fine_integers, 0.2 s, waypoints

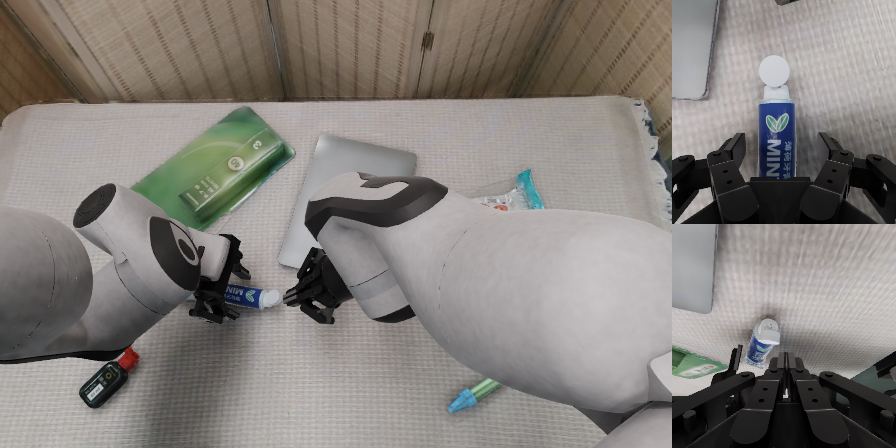R 360 59 99, -10 70 -70, -99 -15 0, 1. L 380 168 41, -8 -35 -93, -98 18 2, 64. Camera 152 -39 863, 41 4 -91, 2 -100 -3
35984,5862,9891,-19018,16369,7930,136,37978,16848,4061,18187,-21700,3141,6386

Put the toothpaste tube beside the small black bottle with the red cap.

36753,6987,8700,-18998,16528,7771,0,38348,16626,3354,18309,-21877,3155,6367
